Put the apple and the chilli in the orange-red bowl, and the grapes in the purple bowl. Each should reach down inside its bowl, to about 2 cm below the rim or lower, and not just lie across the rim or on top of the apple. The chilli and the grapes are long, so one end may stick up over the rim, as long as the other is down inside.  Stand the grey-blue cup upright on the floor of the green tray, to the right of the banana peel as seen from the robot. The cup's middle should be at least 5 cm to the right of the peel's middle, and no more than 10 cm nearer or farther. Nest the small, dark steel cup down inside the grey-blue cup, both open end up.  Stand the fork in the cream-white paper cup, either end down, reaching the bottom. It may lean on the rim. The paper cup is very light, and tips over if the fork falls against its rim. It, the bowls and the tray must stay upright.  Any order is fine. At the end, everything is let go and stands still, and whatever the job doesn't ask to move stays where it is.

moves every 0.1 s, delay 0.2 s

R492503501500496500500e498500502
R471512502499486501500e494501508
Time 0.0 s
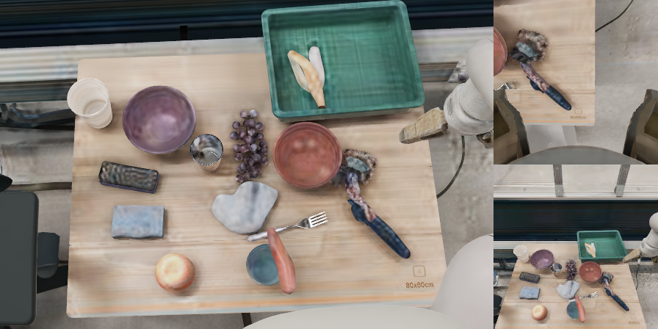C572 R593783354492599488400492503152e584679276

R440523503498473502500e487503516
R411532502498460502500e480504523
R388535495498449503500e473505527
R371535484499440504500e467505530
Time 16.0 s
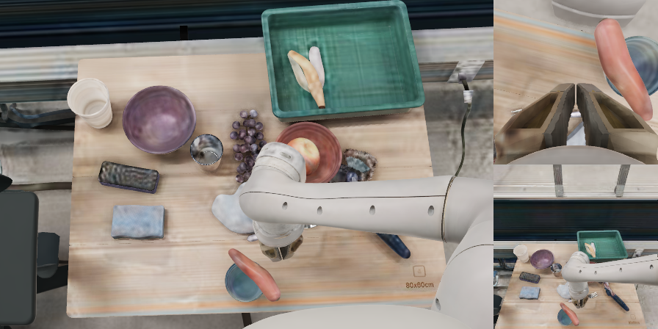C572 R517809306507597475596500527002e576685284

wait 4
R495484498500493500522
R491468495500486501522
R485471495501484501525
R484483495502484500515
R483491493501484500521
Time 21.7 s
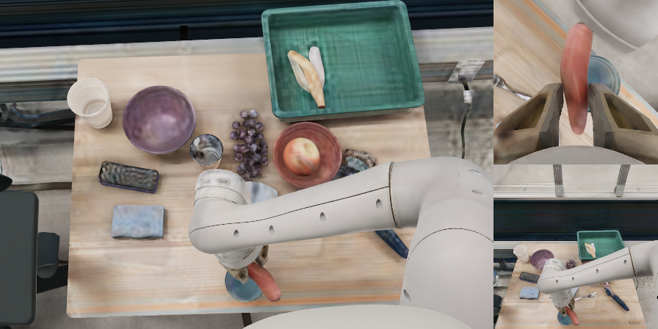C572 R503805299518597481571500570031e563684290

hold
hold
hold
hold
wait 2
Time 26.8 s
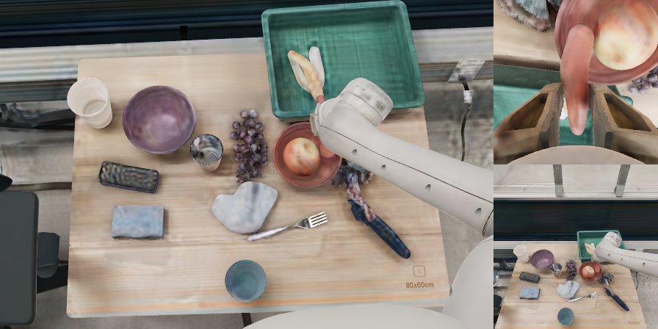C572 R541807376492593536597499523031e587692282

R497509499
R497508499
R496507499
R497508499
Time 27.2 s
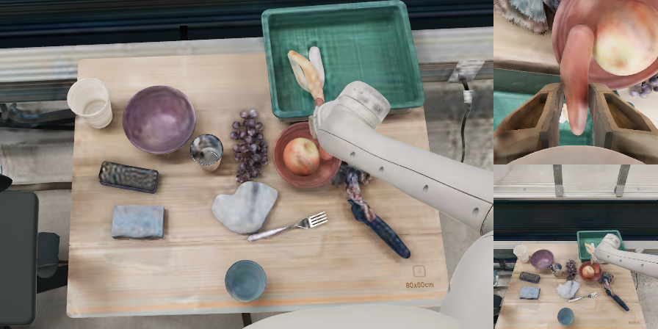C572 R541810376492593536597499523031e587693283

R497507499
R498505499
R498503499
R498503499
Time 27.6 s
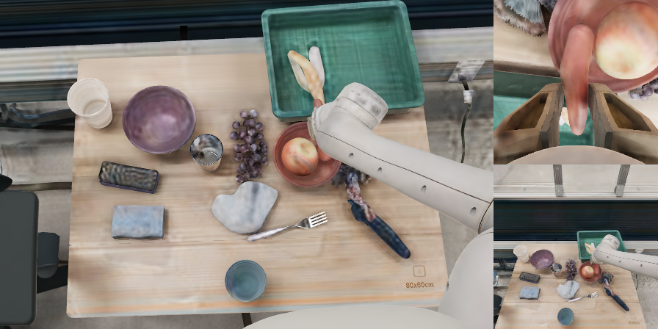C572 R540811376492593536597499523031e586694284

R498503499
R498503499
R499502499
hold
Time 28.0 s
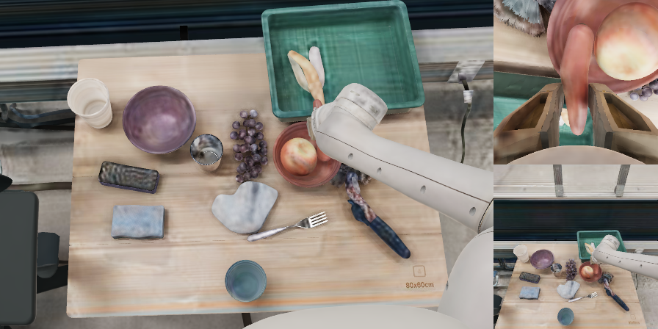C572 R540812376492593535597500523030e586694284

hold
R500500500500500500518
R500500500500500500518
R500500500500500500514
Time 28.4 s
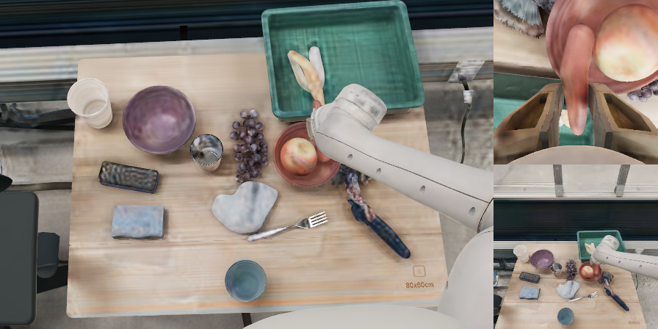C572 R540812376492593535597500523032e586694284

hold
hold
hold
hold
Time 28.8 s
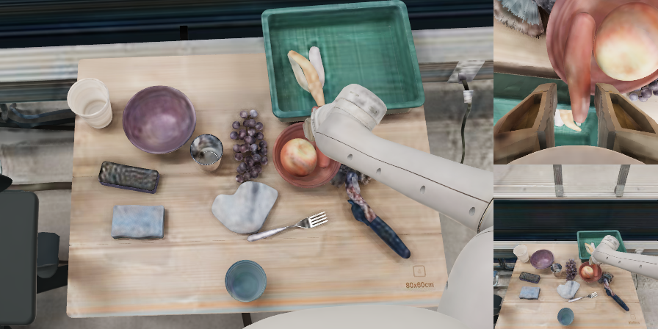C572 R540812376492593535597500523047e586693284

R500488500
R500476500
R491467500500500500527
R483466499501501500527
R477466499501500500540
R476468497500499500529
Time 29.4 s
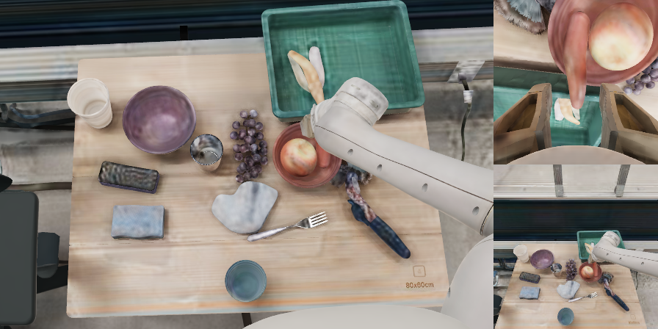C572 R538804375492594534597500523066e585690282

R485480499501499501515
R494491501
R499498500
R499498500
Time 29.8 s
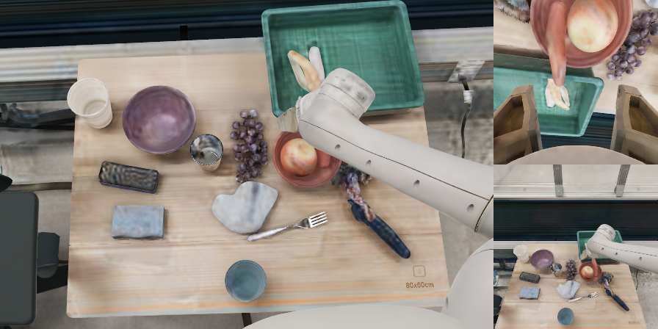C572 R531795374492593535597500523100e583685280

R499498500
R500498500
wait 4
R488503501498497498500e493503509
R457512501493488495500e477510531
R419522498487476493500e456520554
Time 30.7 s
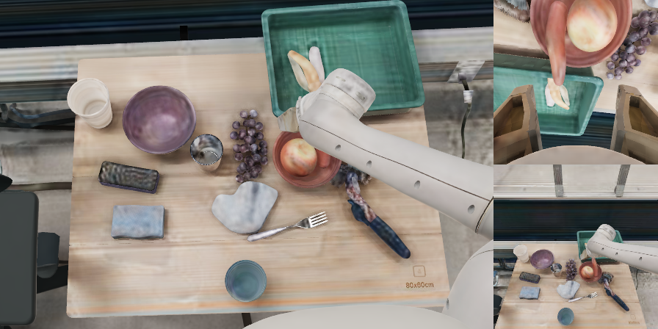C572 R531794374492593535597500524100e581686282

R394529489482468492500e438527566
R390529479481467492500e427529563
R404525474484471493500e431526550
R437516480490480495500e451518531
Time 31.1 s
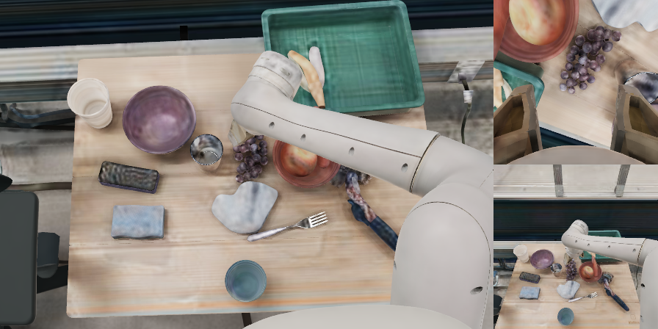C572 R500802369495599513582497557100e565692298

R473508492496492498500e478509513
R495503499
R501502500
R501501500
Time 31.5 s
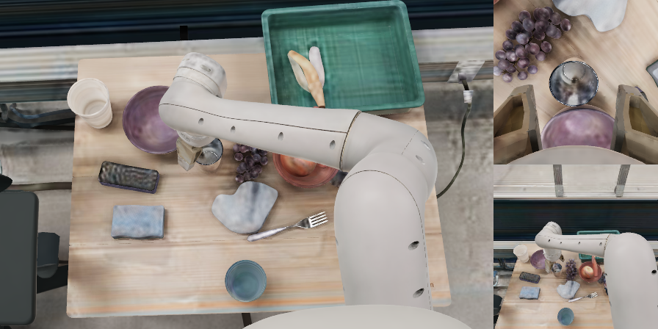C572 R478807362499600501567500575100e547698309

hold
R501501500
R501501500
R501501501
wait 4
R500507500
R500511500
R500512500
R499507499
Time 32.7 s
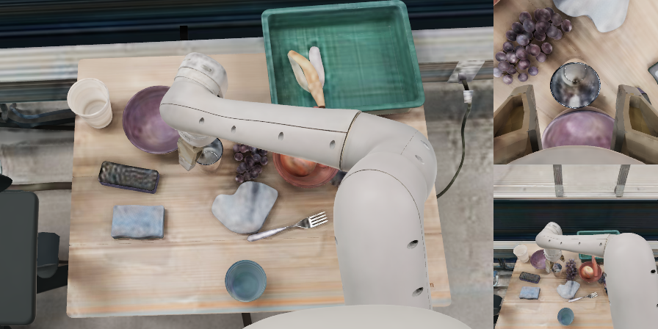C572 R479809362499600500567500574100e547699309

R499506499
R499506500
R499507499
R499506499
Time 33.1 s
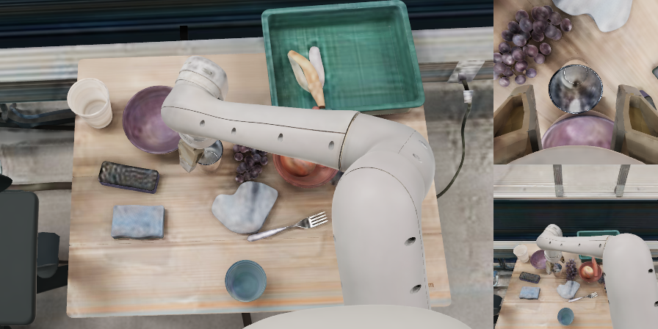C572 R479811362499600500567500574100e547701310

R499506500
R500506500
R499505500
R499503500500500500460
